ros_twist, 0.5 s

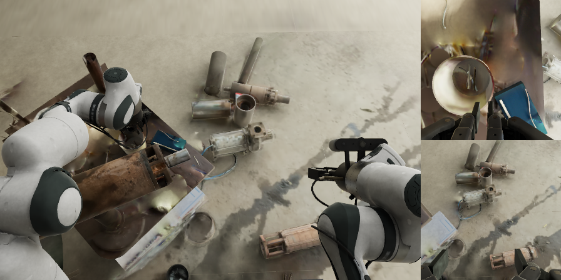R 348 -364 390, 47 1 -88, -2 -100 -2, 89. L 632 240 134, 2 2 -100, 62 -78 0, 15. Camera 71 -13 1158, 44 -3 -90, -3 -100 1

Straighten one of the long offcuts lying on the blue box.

right_twist: {linear: {x: 0.000, y: 0.000, z: 0.000}, angular: {x: 0.00, y: 0.00, z: 0.00}}
right_gripper: {position: 0.089}
left_twist: {linear: {x: 0.021, y: -0.105, z: -0.048}, angular: {x: -0.01, y: 0.00, z: 0.14}}
left_gripper: {position: 0.014}
